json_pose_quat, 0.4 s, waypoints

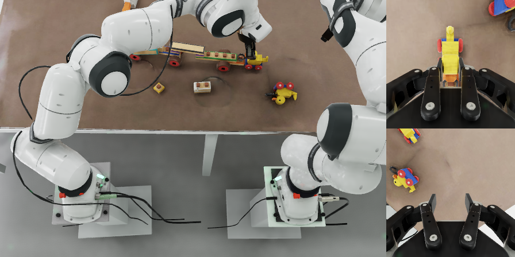R 443 -477 217, 9 9 -99, 77 -63 1, 56. L 449 -239 83, -4 -27 -96, -100 9 1, 27. Camera -275 -21 1153, 36 0 -93, 1 -100 0
{"right": {"position": [0.443, -0.477, 0.217], "rotation": [0.022, -0.902, -0.427, -0.058], "gripper": 0.056}, "left": {"position": [0.449, -0.239, 0.083], "rotation": [0.105, 0.668, -0.732, 0.086], "gripper": 0.027}}

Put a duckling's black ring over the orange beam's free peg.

{"right": {"position": [0.442, -0.477, 0.217], "rotation": [0.024, -0.900, -0.432, -0.059]}, "left": {"position": [0.448, -0.240, 0.078], "rotation": [0.105, 0.674, -0.726, 0.088], "gripper": 0.000}}
